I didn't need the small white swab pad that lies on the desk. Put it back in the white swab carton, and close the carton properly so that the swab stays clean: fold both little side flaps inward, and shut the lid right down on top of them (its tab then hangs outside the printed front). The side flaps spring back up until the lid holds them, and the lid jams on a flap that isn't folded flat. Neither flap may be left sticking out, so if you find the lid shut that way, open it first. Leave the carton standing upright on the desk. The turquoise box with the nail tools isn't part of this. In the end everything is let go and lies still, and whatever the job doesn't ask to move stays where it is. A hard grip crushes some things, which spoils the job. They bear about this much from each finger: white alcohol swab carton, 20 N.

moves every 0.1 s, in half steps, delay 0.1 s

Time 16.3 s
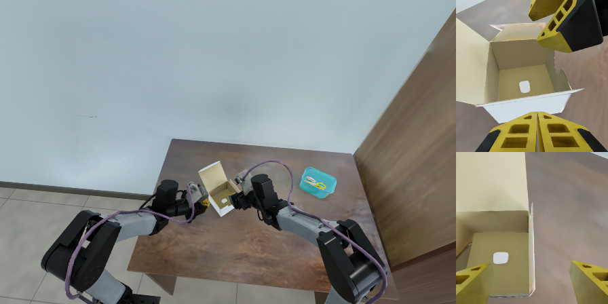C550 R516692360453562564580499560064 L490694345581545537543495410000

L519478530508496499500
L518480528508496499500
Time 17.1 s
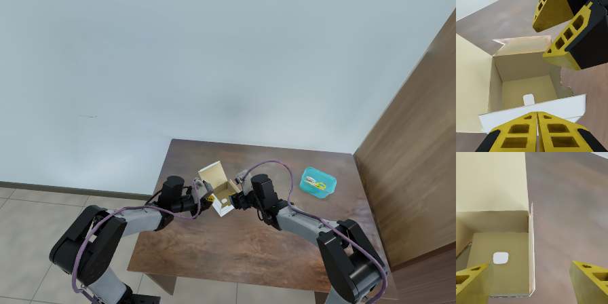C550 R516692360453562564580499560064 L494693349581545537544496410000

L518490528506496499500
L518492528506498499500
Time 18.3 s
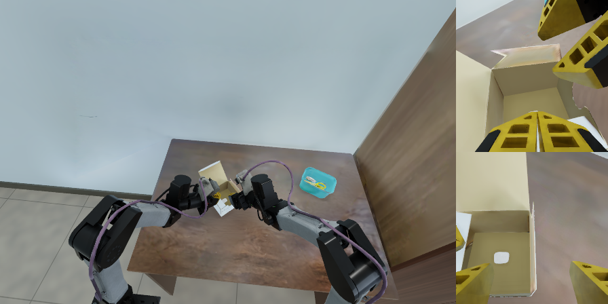C550 R516692360453562564580499560064 L500696354583541539543499410000

L501518504497496505500
L499518504497496505500
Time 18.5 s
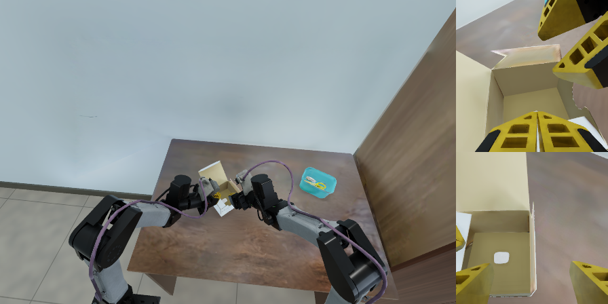C550 R516692360453562564580499560064 L500696354583541539543499410000

L498518502495496507500
L496516501495496507500
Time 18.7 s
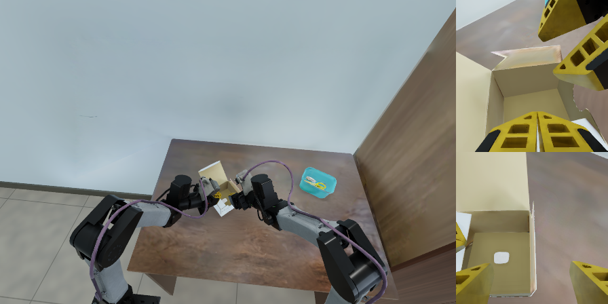C550 R516692360453562564580499560064 L500696354583540539543499410000

L496516501495498505500
L494516499495498505500
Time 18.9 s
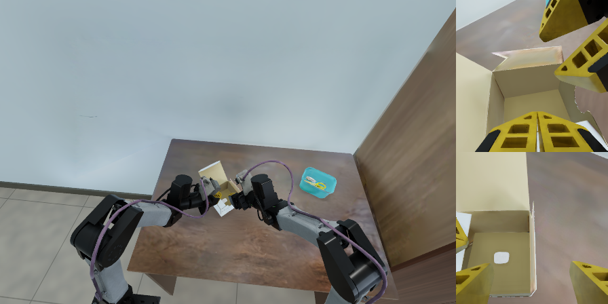C550 R516692360453562564580499560064 L500696354582541539544499410000

L493516497495498505500
L493516497495498505500
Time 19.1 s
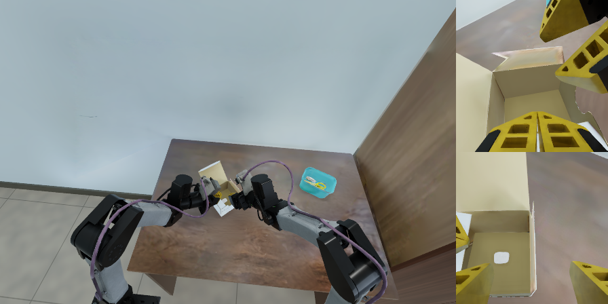C550 R516692360453562564580499560064 L500696355582541539544499410000

L493516497495498505500
R498500498 L493516497497498505500
R495498497 L493516497497498505500
R491498491 L493514497497498505500
R486496490 L493514497497498505500
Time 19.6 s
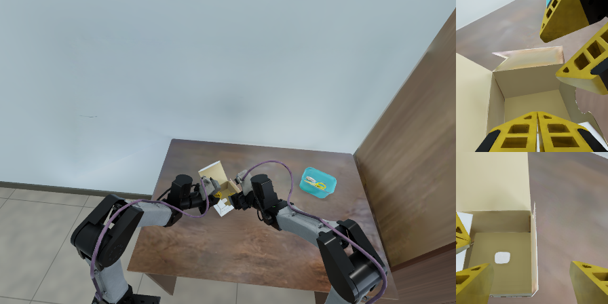C550 R516692360453562563580499560064 L500696355582541539544499410000

R484494488 L493514497497498505500
R486492488 L493514497497498505500
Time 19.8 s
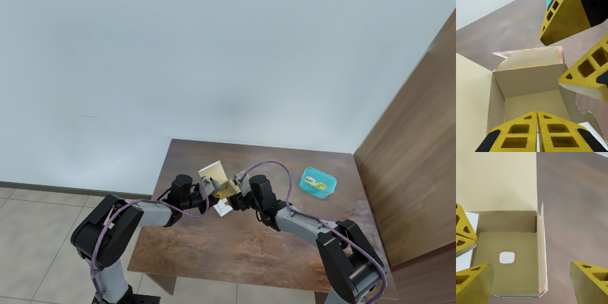C550 R514692359452562563579499561064 L500696355582541539544499410000

R488492488 L493514497497498505500
R490490489498506500500 L493514497497498505500
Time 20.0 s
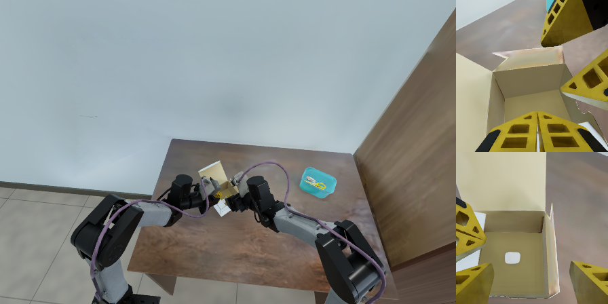C550 R512692358452562563579499562064 L500696355582541539544499410000

R490490489498506500500 L493514497497498505500
R492490489500506500500 L493514497497498505500
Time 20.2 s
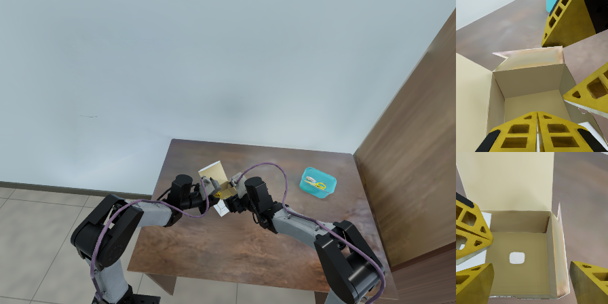C550 R511692357452562562579499562064 L500696355582541539544499410000

R492488489500506502500 L493514497497498505500
R493488491500506502500 L493516497495498505500
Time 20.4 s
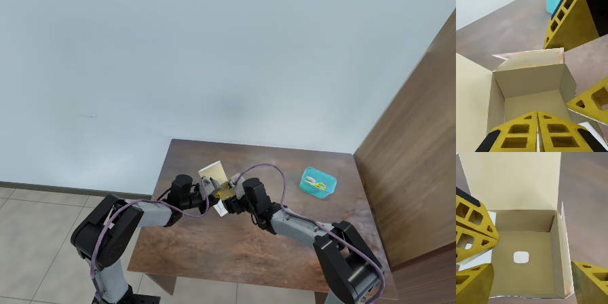C550 R510692356453562562579498561064 L500696355582541539544499410000

R492488489500506502500 L493516497495498505500
R490488489 L493514497497498505500
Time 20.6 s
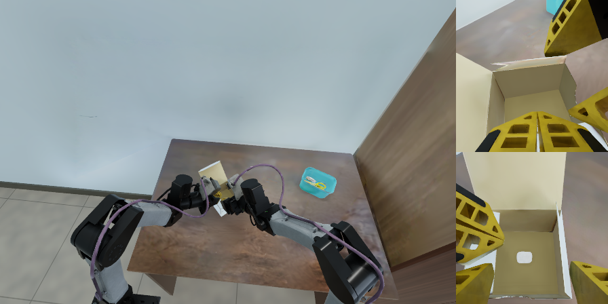C550 R509692355453562563579498561064 L501696355582541539544499410000

R490492487 L493514497
R490494489 L493514497
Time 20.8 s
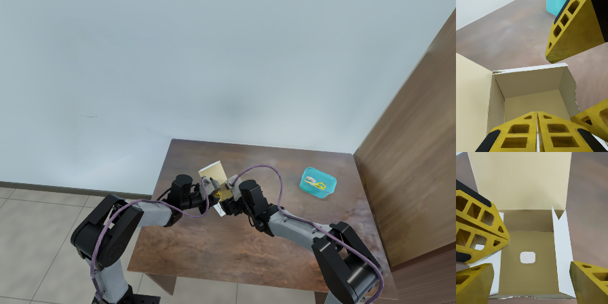C550 R507692354453562563579498561064 L501696355582541539544499410000

R495498491 L493514497
R493504491 L493516497497498505500
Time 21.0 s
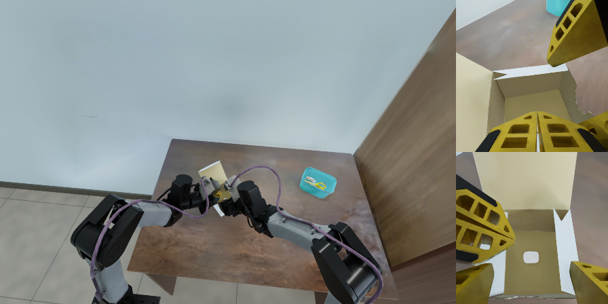C550 R507692354454563563580498560064 L500696355582541540544499410000

R493506491 L493514495
R493510491 L493516495495500505500
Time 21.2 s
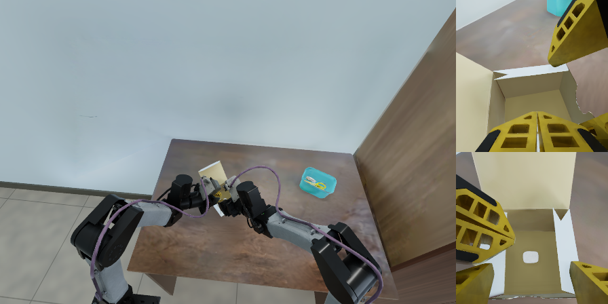C550 R507692354455563564580497560064 L500696355582541540544499410000

R495510491 L495514495
R495508491 L495514495
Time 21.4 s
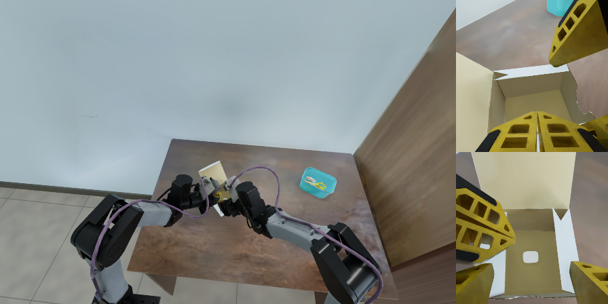C550 R507692353456563564581497559064 L500696355582541540544499410000

R495508493 L495514495
R497508492 L495514495
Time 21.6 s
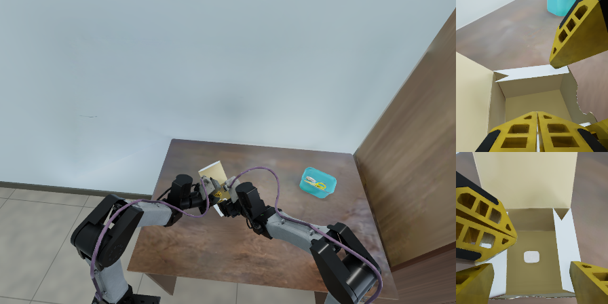C550 R506693353455562564581497559064 L500696355582541540544499410000

R497506492 L495514495
R497506494 L493514495
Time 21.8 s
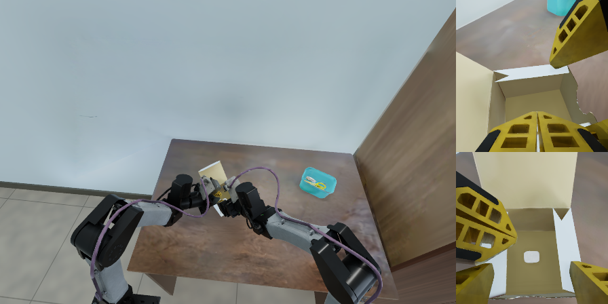C550 R506693353455562564581497559064 L500696355582541540544499410000

R497506494 L493514495
R499504496 L495514495
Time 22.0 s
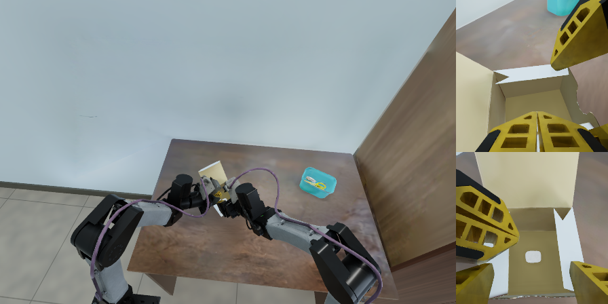C550 R506693353455562564581497559064 L500696355582541540544499410000

R499504496 L495514495
R500504498 L495514495
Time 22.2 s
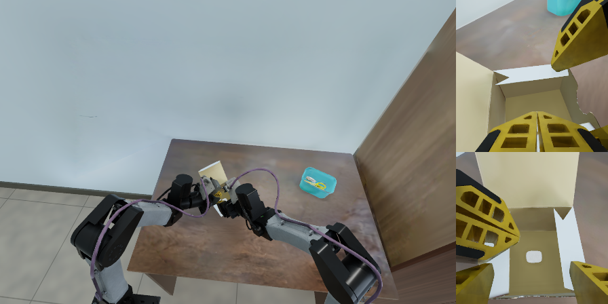C550 R506693353455561565581498559064 L500696355582541540544499410000

L495514495
L495514495
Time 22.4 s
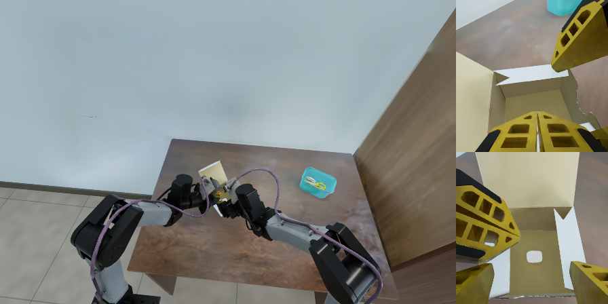C550 R506693353454561565581498559064 L500696355582541540544499410000

L495514495
L495514495
L495514495
L495514495
L495514495
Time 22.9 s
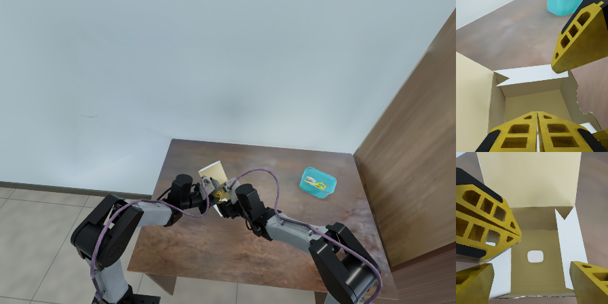C550 R506693353454561564581499559064 L500696355582541540544499410000

L495514495
R504504499 L495514495
R504508499 L495514495
R504508499 L495508495
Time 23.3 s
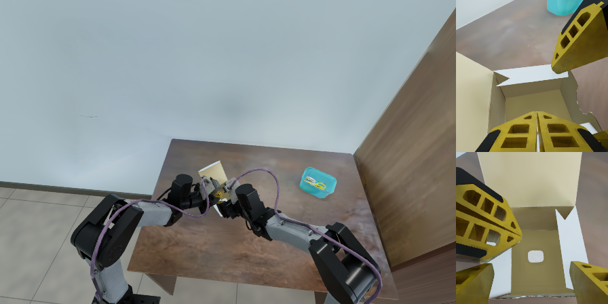C550 R506693352454561564581499559064 L500696355582541540544499410000

R504508499 L495502495
R504504499 L489490492
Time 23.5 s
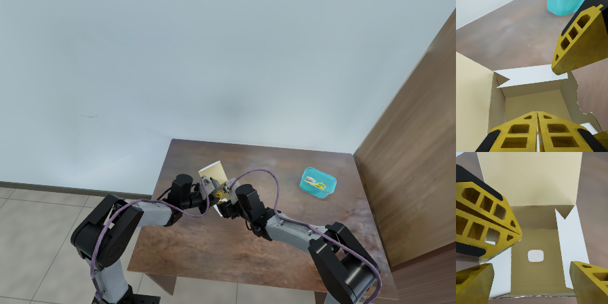C550 R506694352454562564581499559064 L500696355582542540544498410000

R504502499 L484480490
R504502499 L460474478
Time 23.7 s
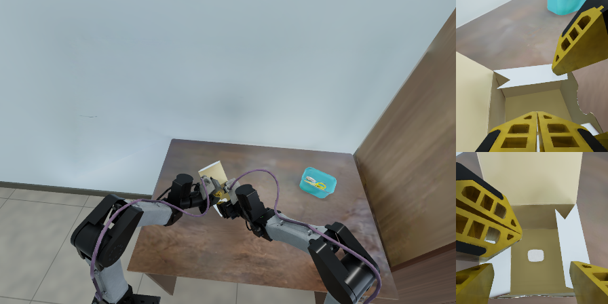C550 R506694352454562564581499559064 L500696355581543539544498410000

L443470468
R504502499 L425470459
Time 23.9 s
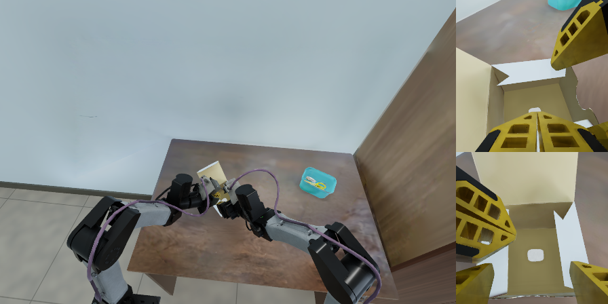C550 R506694352454561564581499559064 L498696353580546539545497411000

R504502499 L415470460505504495500
L421468488505516495500
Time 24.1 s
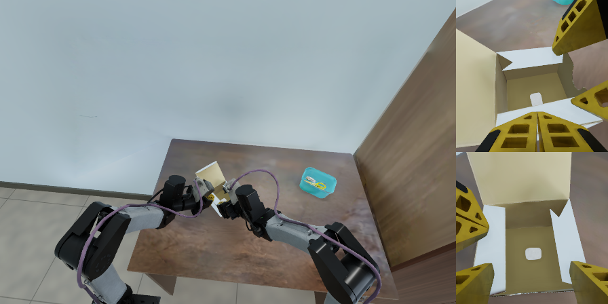C550 R506694352454561564581499559064 L491696351578547540547497412000

L431462514507528495500
L446446545511540492500
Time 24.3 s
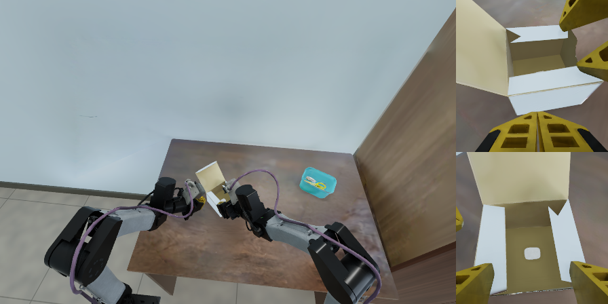C550 R506694352454562564581499559064 L483698350577551539548495413000

L456442555513548492500
L468454553509544491500
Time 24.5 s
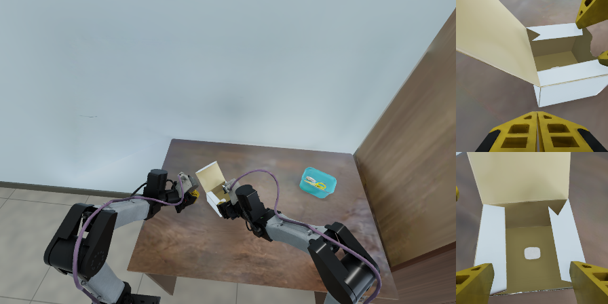C550 R506694352454562564581499559064 L477695357578551536544496410000

L477462546507538491500
L490464542504528489500
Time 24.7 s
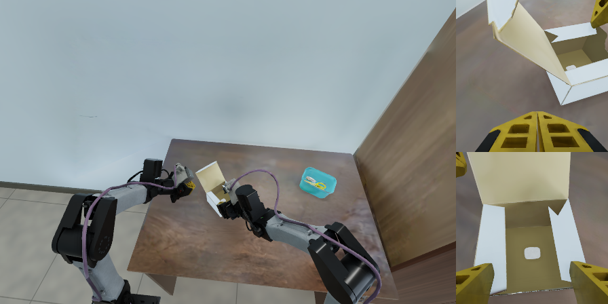C550 R506694352454562564581499559064 L473694364580552530537497407000

L497460549506522487500
L520456541508516487500
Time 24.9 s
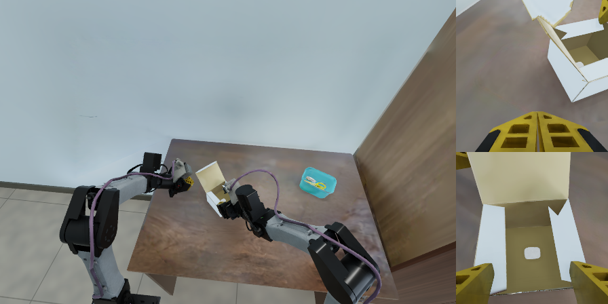C550 R506694352454562564581499559064 L472695368581553525532496405000

L541454532510512486500
L554454520510510486500
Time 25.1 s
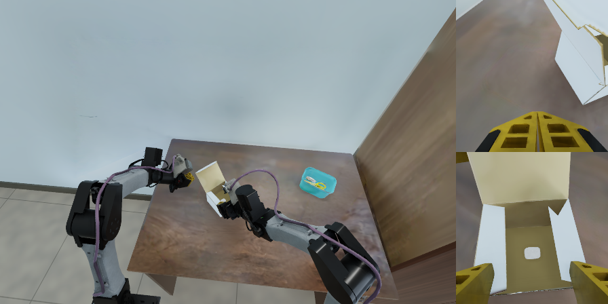C550 R506694352454562564581499559064 L472695372582553524531495405000

L560454519510508486500
L550454521510506488500
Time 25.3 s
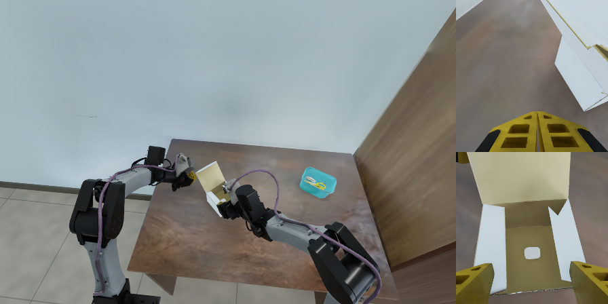C550 R506694352454562564581499559064 L476695372582552522529494404000

L534454525512504488500
L518454524513502490500
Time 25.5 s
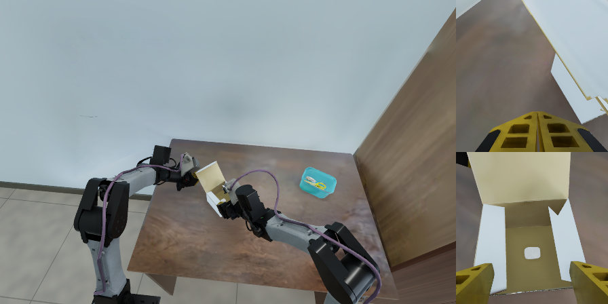C550 R506694352454562564581499559064 L480695373583552520527493404000

L511454521515502490500
L509456517515502490500
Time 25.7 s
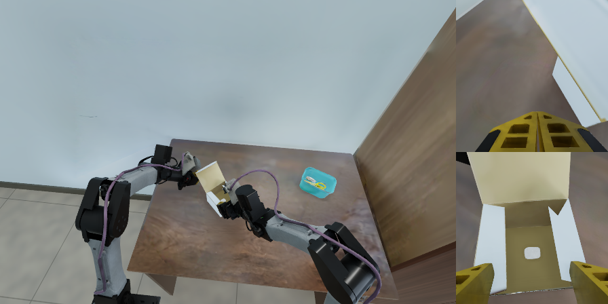C550 R506694352454562564581499559064 L480694373583552520528493404000

L508456515515502490500
L508456515515502490500
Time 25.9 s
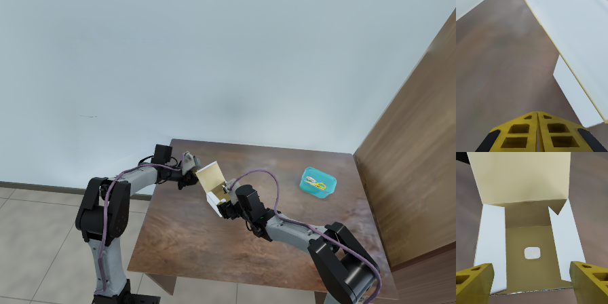C550 R506694352454562564581499559064 L480694374583552521528493404000

L508456513515504490500
L508460511513504490500
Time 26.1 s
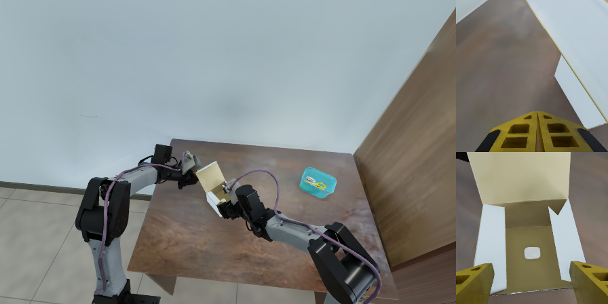C550 R506694352454562564581499559064 L480694374583551522529494404000

L507462507511504490500
L507468503509504493500
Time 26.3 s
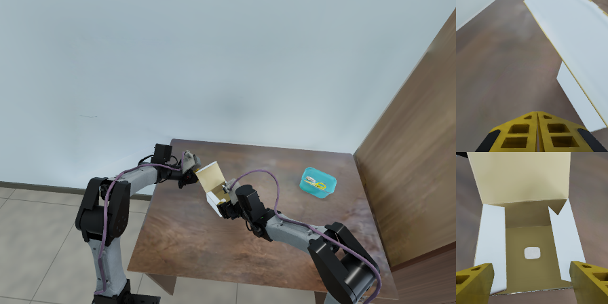C550 R506694352454562564581499559064 L481693375584550522528495404000

L504476499505504495500
L502480500
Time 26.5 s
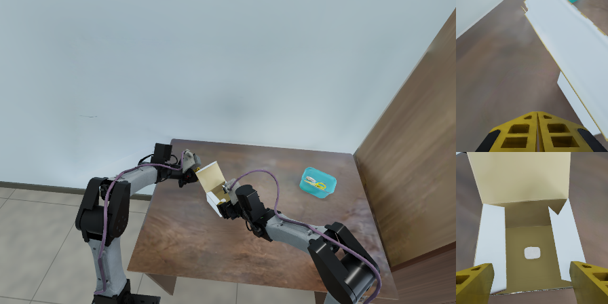C550 R506694352454562564581499559064 L481691376585548522527496404000

L500484500
L500490498
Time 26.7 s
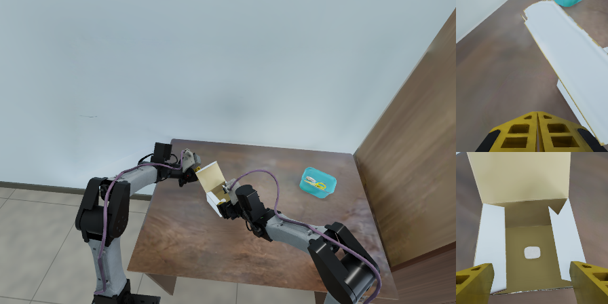C550 R506694352454562564581499559064 L482690376585547522527497404000

L497498496
L497504496
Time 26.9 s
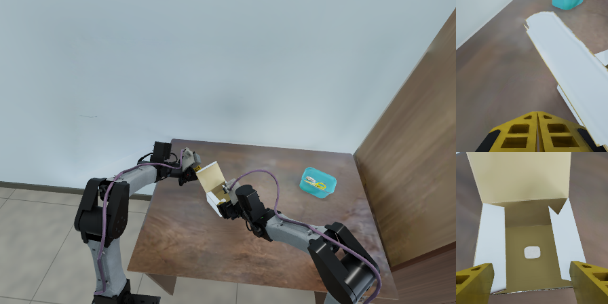C550 R506695352454562564581499559064 L482689376586546523526498404000

L497506496
L498506498
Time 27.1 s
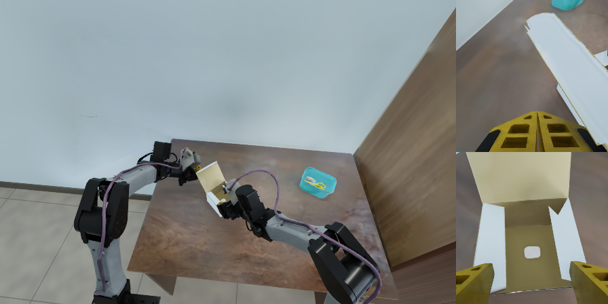C550 R506695352454562564581499559064 L482688376586546522526498404000

L498506498
L498504500
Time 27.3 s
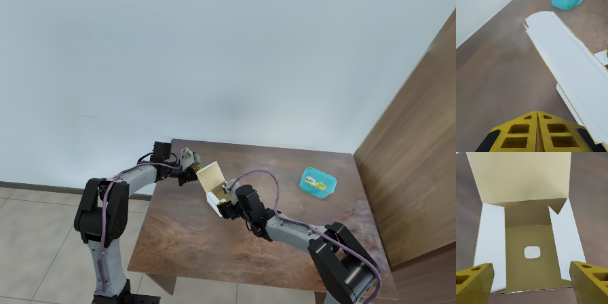C550 R506695352454562564581499559064 L482689376586547522526497404000

hold
hold
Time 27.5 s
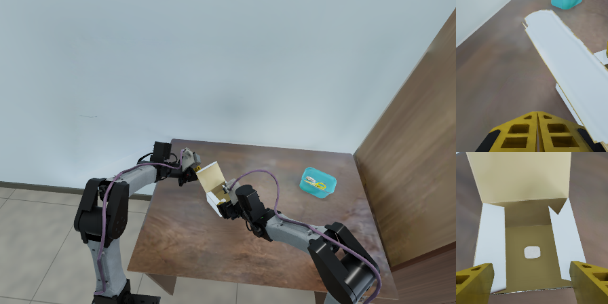C550 R506695352454562564581499559064 L482689375586547522526497404000

L501496494500496500500
L504488487
L509472468500490500500
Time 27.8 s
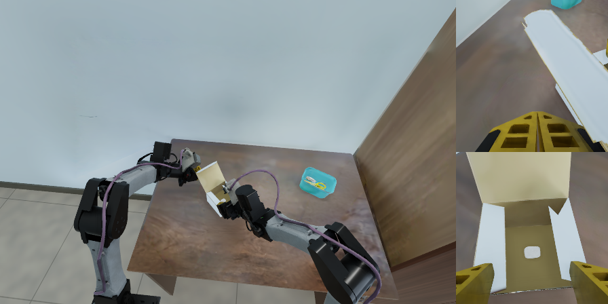C550 R506695352454562564581499559064 L481688375586547522526497404000

L516460455500486500500
L532458443500488502500
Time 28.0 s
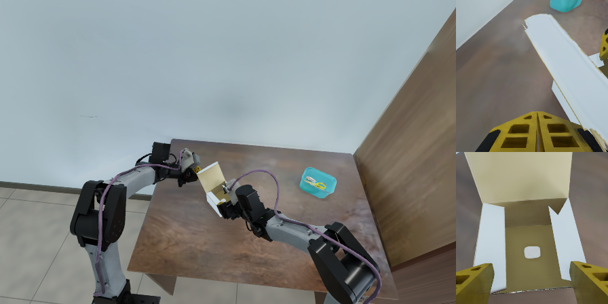C550 R506695352454562564581499559064 L482686372586546523528497404000

L542458445500490502500
L547476448498490502500
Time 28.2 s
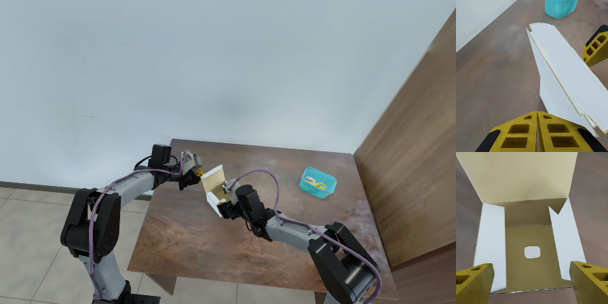C550 R506695352454562564581499559064 L485681367586546524528498404000

L547494446496490503500
R502492500 L538512456496490503500
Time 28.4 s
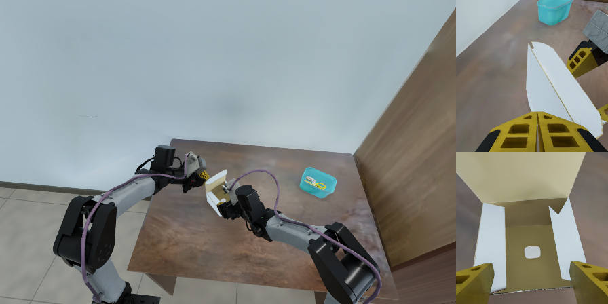C550 R506695352454562564581499559064 L489677361586545524528499404000

R502486498 L531520467496490503500
R517476479 L518520485500488502500
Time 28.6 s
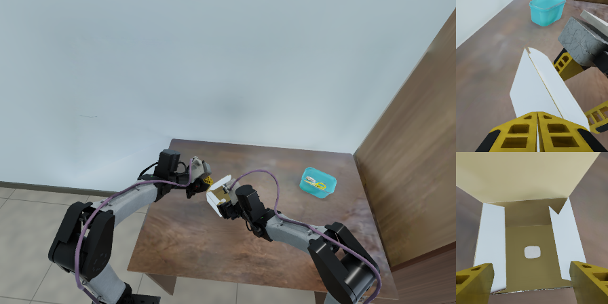C550 R506695352454562564581499559064 L493677356586546523528497404000

R529464463 L511518494500488502500
R544454445 L506516499502490502500
